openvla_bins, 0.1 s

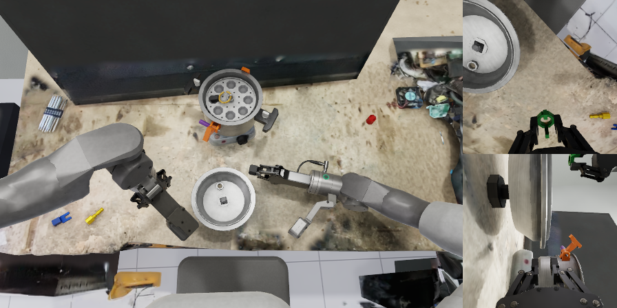R 54 40 815, -97 -21 9, -2 -32 -95, 17. L -160 90 718, 0 34 94, -70 67 -24, 23. Camera 849, 0 -34 -94

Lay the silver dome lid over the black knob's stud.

128 129 129 127 128 129 59 128 128 128 128 128 128 0
